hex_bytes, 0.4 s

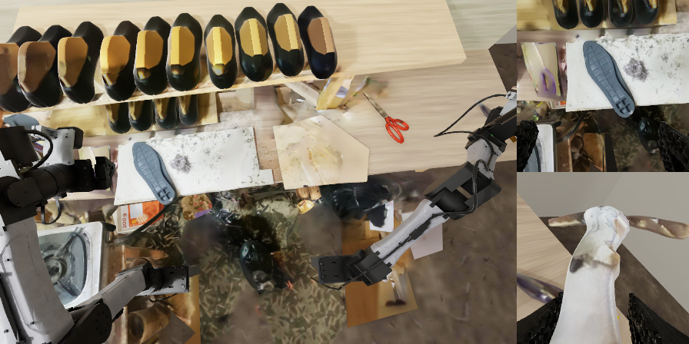R 858 760 435, 83 24 51, 55 -52 -65, 47. L -385 562 183, -3 87 49, 100 1 5, 94. Camera 878, 0 96 30, 100 0 0

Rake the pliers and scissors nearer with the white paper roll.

71176986192175E9E3F2A800800800800800800000
